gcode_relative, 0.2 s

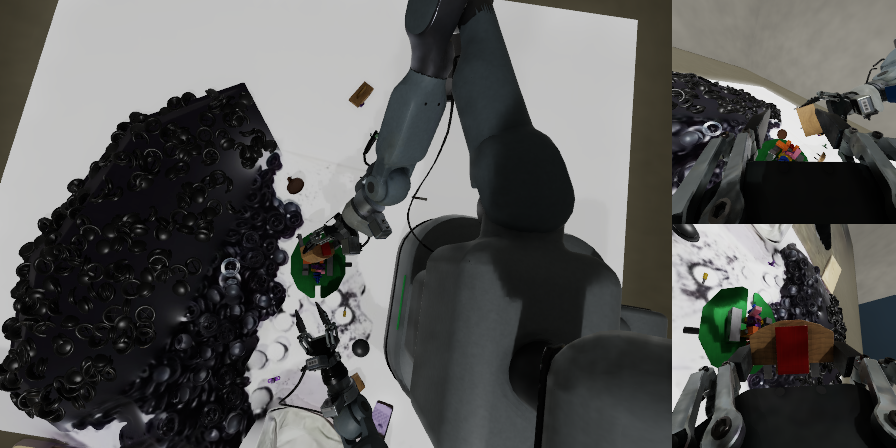R 306 -108 277, 52 58 -62, 68 16 72, 84. L 301 43 331, 54 -84 5, -79 -48 38, 62. Camera 246 -89 1187, 2 -12 -99, -99 -16 0

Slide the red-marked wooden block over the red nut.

T1 G91 G1 X7.7 Y21.8 Z8.0 A-2.9 B-5.9 C5.2 S43.7
T2 G91 G1 X1.9 Y1.1 Z3.4 A-1.0 B0.6 C0.8 S63.2
